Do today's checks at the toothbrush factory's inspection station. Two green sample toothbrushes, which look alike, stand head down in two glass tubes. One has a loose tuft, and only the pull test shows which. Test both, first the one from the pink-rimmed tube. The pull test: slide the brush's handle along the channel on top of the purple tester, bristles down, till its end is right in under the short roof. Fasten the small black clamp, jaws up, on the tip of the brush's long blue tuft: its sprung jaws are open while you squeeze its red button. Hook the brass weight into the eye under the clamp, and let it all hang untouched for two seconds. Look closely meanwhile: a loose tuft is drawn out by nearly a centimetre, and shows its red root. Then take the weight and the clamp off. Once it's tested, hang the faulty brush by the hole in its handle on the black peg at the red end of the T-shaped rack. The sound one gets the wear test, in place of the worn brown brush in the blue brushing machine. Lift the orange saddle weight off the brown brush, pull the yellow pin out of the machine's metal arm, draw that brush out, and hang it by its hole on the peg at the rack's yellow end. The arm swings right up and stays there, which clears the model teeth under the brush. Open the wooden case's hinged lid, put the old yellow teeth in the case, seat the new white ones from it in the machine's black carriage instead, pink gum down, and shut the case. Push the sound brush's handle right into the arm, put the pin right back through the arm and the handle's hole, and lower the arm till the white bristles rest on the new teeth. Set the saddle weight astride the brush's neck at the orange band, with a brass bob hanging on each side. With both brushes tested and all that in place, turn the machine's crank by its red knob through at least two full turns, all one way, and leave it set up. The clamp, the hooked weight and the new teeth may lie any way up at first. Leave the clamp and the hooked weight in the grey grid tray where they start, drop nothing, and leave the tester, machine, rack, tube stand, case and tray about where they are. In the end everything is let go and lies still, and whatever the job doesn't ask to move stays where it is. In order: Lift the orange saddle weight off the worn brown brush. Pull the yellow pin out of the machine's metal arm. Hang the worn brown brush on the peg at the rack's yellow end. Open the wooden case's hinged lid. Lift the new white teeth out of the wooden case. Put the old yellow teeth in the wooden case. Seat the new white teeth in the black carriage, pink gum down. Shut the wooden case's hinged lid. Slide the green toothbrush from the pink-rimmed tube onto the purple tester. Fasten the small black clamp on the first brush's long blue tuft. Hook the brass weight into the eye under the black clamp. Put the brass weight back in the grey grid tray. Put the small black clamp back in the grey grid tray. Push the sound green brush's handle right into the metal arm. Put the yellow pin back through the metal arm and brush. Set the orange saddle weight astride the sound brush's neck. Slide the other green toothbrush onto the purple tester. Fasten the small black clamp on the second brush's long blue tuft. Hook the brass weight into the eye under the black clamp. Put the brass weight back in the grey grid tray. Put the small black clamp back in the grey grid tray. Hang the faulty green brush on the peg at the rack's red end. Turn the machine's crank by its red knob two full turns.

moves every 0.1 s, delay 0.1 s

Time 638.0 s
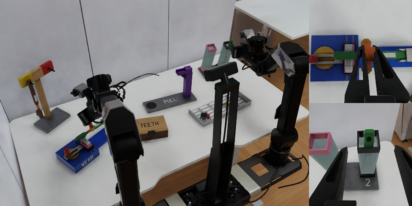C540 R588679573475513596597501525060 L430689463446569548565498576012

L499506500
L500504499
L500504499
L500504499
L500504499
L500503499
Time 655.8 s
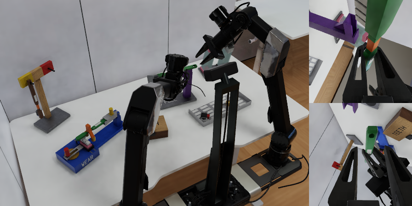C540 R538666519438578509538540416034 L512676514511540591484410541015

L469501505493499498490
L469507507490501497490
L463511510489500498490
L473511508492499499490
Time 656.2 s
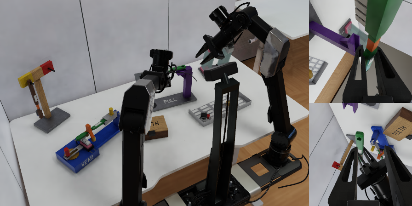C540 R538666519438578509538540416034 L502676515513547587481415549015

L479513508492499499490
L482513508492501499490
L480513509492500499490
L482512508493499499490
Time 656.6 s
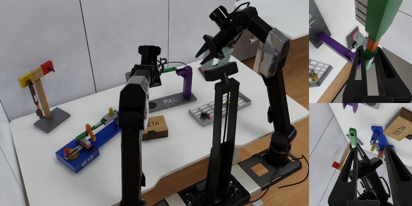C540 R538666519438578509538540416034 L494680518515556581480421558015

L490509505495500500490
L498509505496501500490
L502509505497501499490
L503510506497500499490
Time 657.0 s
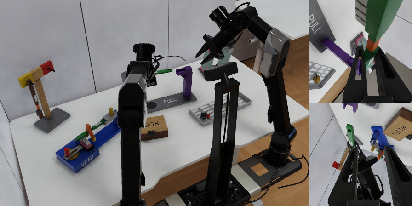C540 R538666519438578509538540416034 L491683520515561578480425563015

L502510505496500499490
L503509505497500499490
L503509505497501499490
L503509504497501500490
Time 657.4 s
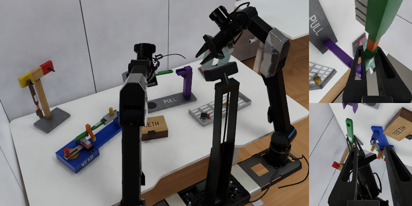C540 R538666519438578509538540416034 L492685522516564575479428566015

L502507503
L501505501
L500502500
hold
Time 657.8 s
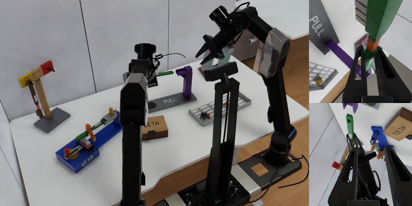C540 R538666519438578509538540416034 L492687522516565574479429567015

hold
L508502503
L517502506
L521503507
L520506506
L515507506
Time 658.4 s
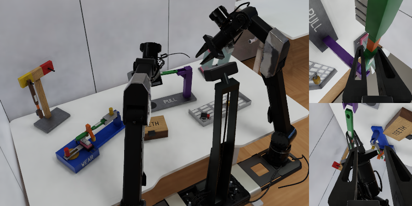C540 R538666519438578509538540416034 L498687524516565574479429567015

L514508505
L513506505
L512504504
L510504504
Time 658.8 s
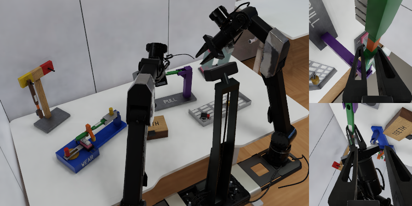C540 R538666519438578509538540416034 L503688526517565574479429567015

L506504503
L505504502
L506504502
L508504503
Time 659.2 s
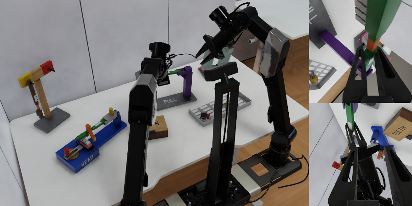C540 R538666519438578509538540416034 L505688527517565574479428567015

L508504503
L505504502
L502504501
L501504500
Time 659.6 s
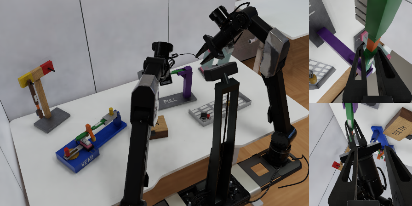C540 R538666519438578509538540416034 L507688528517565575479428567015

L501504500
L500504500
L500503500
L500503500
L500503500
L500503500
L500502500
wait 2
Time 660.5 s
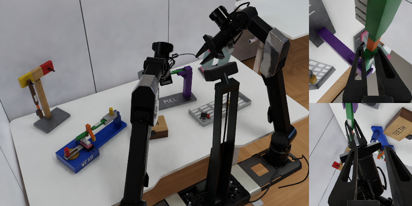C540 R538666519438578509538540416034 L507688528517564575479428567015

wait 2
L504501501500500498490
L506501502
L508501503501501498490
L509501503501501497490
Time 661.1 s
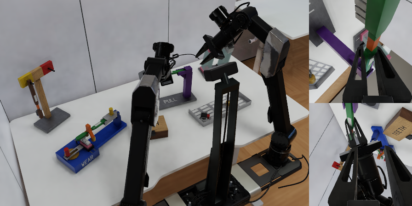C540 R538666519438578509538540416034 L508689529518564575478429567015

L509500503501500497490
L508499503
L506499502
L503498500
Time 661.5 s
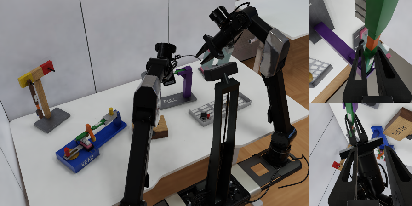C540 R538666519438578509538540416034 L510689529519564575476429566015

L503497500
L503497500501501499522
L503498500501501499522
L502497500501501499515
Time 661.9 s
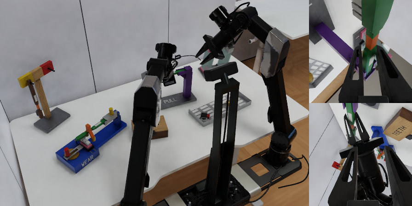C540 R538666519438578509538540416034 L511691529519564574476430567034

L501494500
L500494500
L500495500
L500497500
L499497500
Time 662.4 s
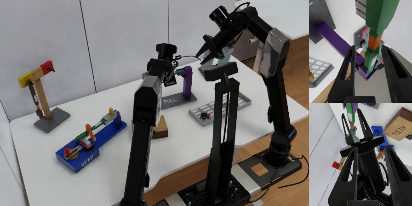C540 R538666519438578509538540416034 L511690529519564574476430567035

L499498500
hold
hold
hold
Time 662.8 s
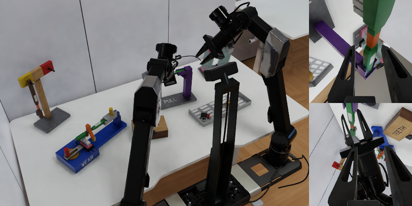C540 R538666519438578509538540416034 L511690529520564575476429566035

hold
hold
R503508497500496497527 L495491490
R505516494500492495527 L490482479
R504513495499494496515 L492480482
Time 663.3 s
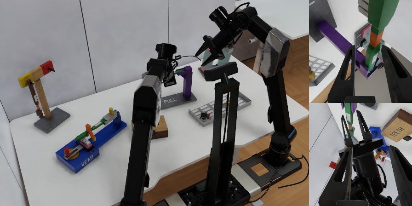C540 R539670518440580506544539419059 L511689526520565573476431568035

R504515496499494495500 L483480482503502498500
R504519494501491494500 L475487479502504497500
R505522492500491493500 L469493476499502498500
R504522493499491493500 L468488478501503497500
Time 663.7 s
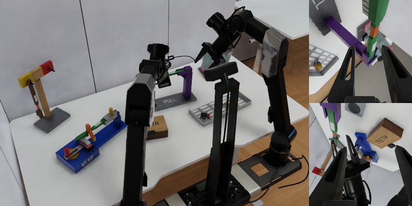C540 R541677516446584499556535425061 L503685519525564573477431569035

R504522493500490492500 L468491479501505497500
R504523493500491492500 L464495481500504497500
R504525492499491492500 L464496481500504496500
R505524492499490492500 L464497480500504496500
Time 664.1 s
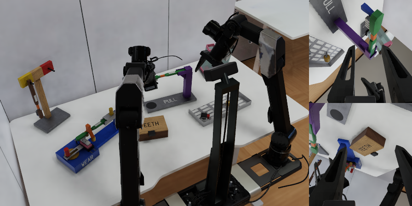C540 R543685514455589493569529433061 L492683511536562570480432571035

R505523493500490493500 L465498480499504497500
R505523493500490492500 L465498481499504497500
R505523493500490492500 L465498481500504497500
R504523493500490493500 L465499482500504497500
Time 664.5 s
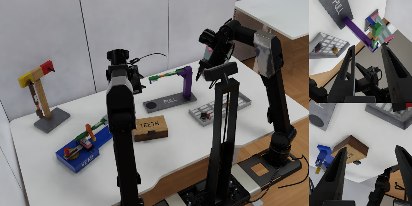C540 R545693511466593488580522444061 L480683504545560566483433572035

R505527492500489491500 L465501482499504496500
R506528491500488491500 L466502484498504496500
R504521493500491493500 L475502490498502498500
R504519494500492494500 L487504498
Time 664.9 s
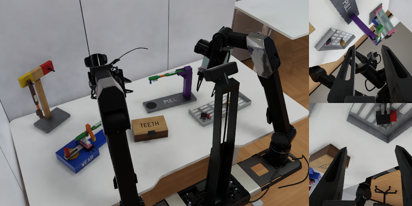C540 R547703509478596483589513456061 L468682497551559563485434574035

R503518494500492494500 L496503501
R504518494500492494500 L499502501
R502515495500493495500 L500502501
R502512496500495496500
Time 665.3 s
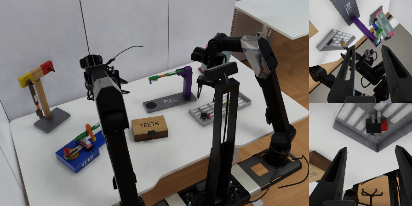C540 R548709507487597482594506466061 L468682497551559562485435574035

R501510497501496497500
R501509497501496497500
R501508497500496498500
R501508498500496498500
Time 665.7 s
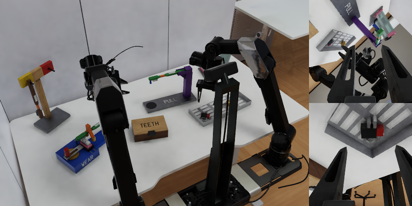C540 R549712506491598482596503471061 L467683497552559562485435574035

R502508498501496497500
R501506498501497498500
R500503498
hold
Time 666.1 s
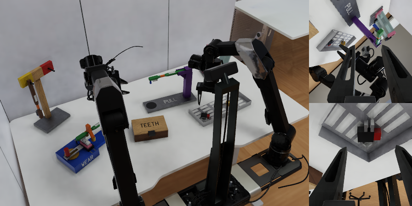C540 R549714506494598482596501474061 L467683497552559562485435575035

hold
hold
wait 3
R499509496500501500489
R498516492500501500489
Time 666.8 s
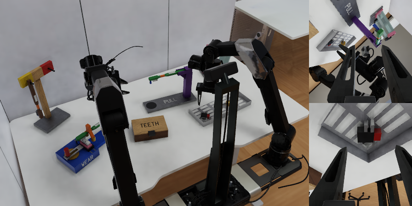C540 R549715505494598482597501474059 L467683497552559562485435575035

R499512492499501500493
R500510495
R499510496
R499511495
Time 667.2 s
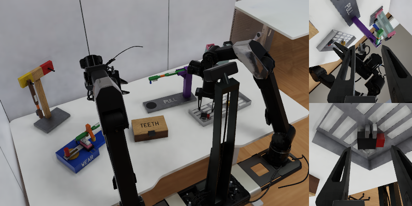C540 R548721503494598482597501474050 L467683497552559562485435575035

R499506497
R500505498
R500506498
R500508498
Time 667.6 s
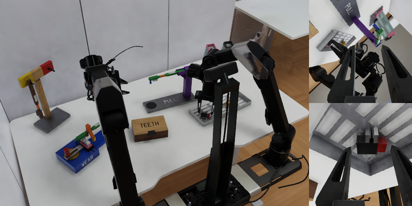C540 R548724503494598482597501474050 L467683497552559562485435575035

R499508498
R499507498
R500505498
R500502498
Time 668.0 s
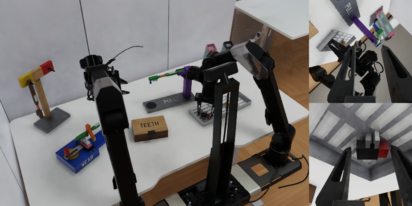C540 R548726502493598483597502474050 L467683497552559562485435575035

hold
R500500499499501499465
R500500500499501499465
R500501500499501500479
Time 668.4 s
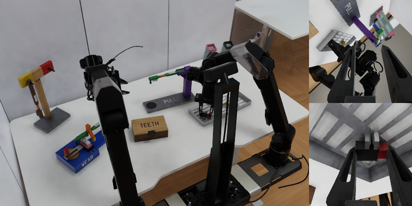C540 R548726502494598482597501474032 L467683497552559562485435575035

R500501500500500500489
R500500500500500500489
R500500500500500500489
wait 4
R500488500
R500476500
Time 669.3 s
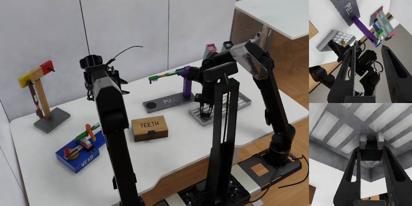C540 R548725502495598481597500474028 L467683497552559562485435574035

R498469501
R498467502
R498480501
R498492501
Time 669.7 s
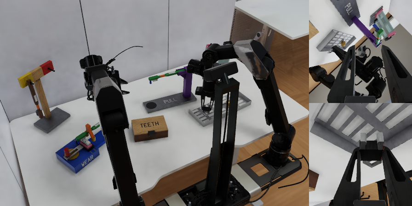C540 R548715502494598482596501474028 L467683497552559562485435575035

R500498500
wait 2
R494498499506498501490
R489497498512497501490
R481494496517494502490
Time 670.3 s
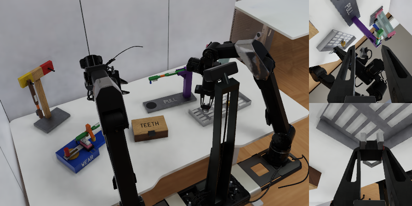C540 R546715502494599489597503475028 L467683497552559562485435574035

R477493495518493502490
R475494496519492502490
R474495497519492501490
R474495498519493501490
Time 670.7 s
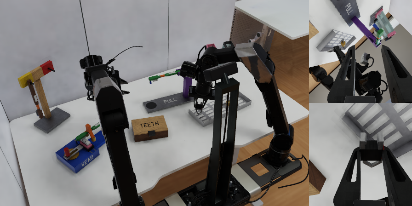C540 R539712502494599513598508484028 L467683497552559562485435574035

R473495500519493502490
R473496501518492502490
R473495502519492502490
R472496504519493501490
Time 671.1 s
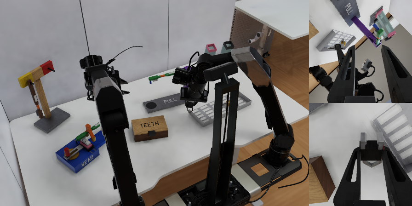C540 R528710503489590542599513497028 L467683497552559562485435574035

R472496505519493501490
R472497507519493501490
R473498507518493501490
R472498509518493501490
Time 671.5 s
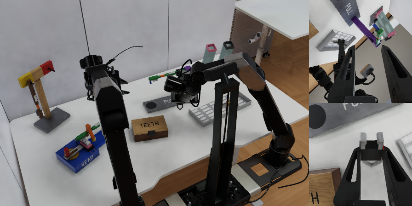C540 R517708506483576563599514510028 L467683497552559562485435574035

R472498511519493501490
R472498512519493501490
R472499512519494501490
R473498514519495501490
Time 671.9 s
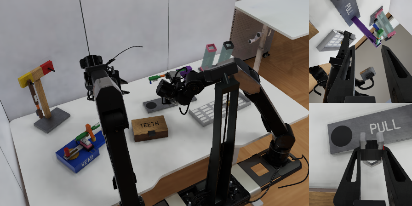C540 R506705512475555580597510523028 L467683497552559562485435574035

R475499514517495500490
R485501509510497501490
R488501508509498501490
R487499510511497500490
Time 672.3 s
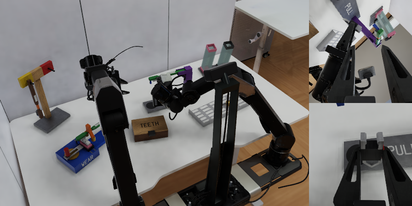C540 R497705515470539587595505531028 L467683497552559562485435574035

R487498509510498501490
R491501508508499501490
R492501506506499500490
R494501506505499500490
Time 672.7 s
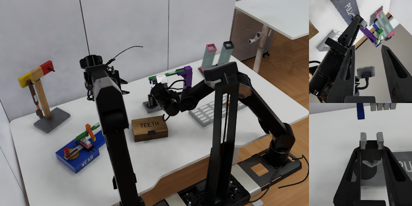C540 R492704518466528590594503535028 L467683497552559562485435574035

R495500506505499500490
R495500506505499500490
R495500505505499500490
R495500505505499501490
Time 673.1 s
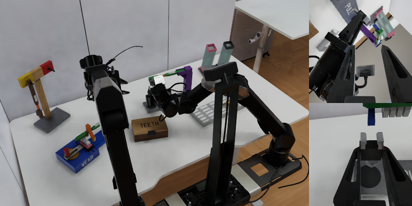C540 R490703519464523590593501537028 L467683497552559562485435574035

R497501504503500500490
R500502503
R501500502
R501499502
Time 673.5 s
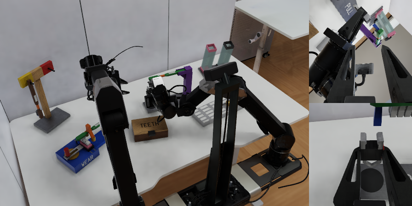C540 R489704520463520591593500538028 L467683497552559562485435574035

R501499502
R501499502
R501499502
hold
hold
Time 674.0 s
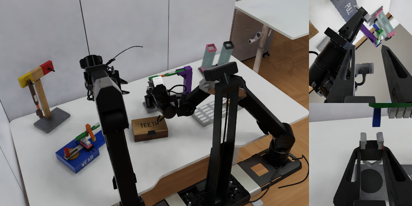C540 R489704520464520591593499537028 L467683497552559562485435574035

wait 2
R501494501500500501490
R502489501500500502490
R501490501
R500494500
R500495500
R500492500
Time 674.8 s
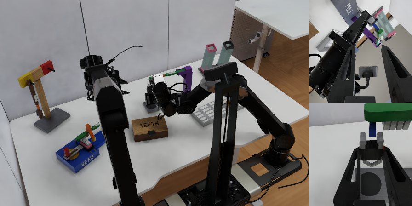C540 R490701521464519591593500537028 L467683497552559562485435574035

R500488500
R500487500
R500492500
R499496500
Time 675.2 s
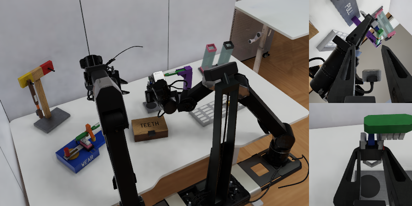C540 R490697521464519591593500537028 L467683497552559562485435574035

hold
hold
hold
hold
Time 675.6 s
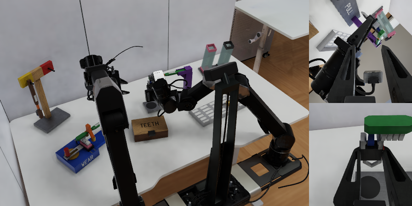C540 R489697521464519591593500537028 L467683497552559562485435574035

R499502498
R498503497
R498502497
R499501497
R499500497500499500514
R499500497
R499501497499499500495
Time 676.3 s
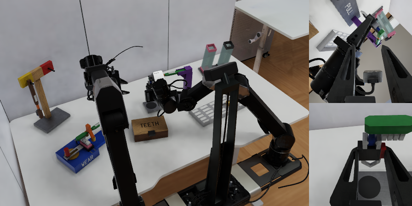C540 R489697521464519591593500537039 L467683497552559562485435574035

R499501498499500500488
R499501498500500500493
hold
hold
